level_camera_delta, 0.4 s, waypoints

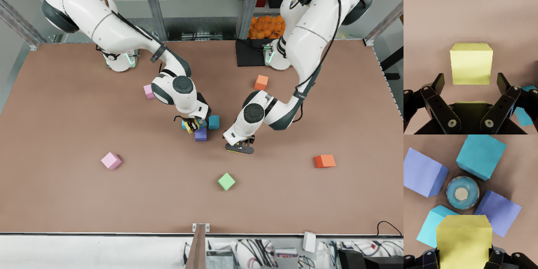R -76 836 347, -1 100 0, 49 0 -87, 58. L 167 874 267, 0 100 2, -98 -1 21, 88. Camera 935, -2 94 33, 100 2 0

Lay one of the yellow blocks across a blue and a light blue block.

R505507499501500499460 L499524494498500499500
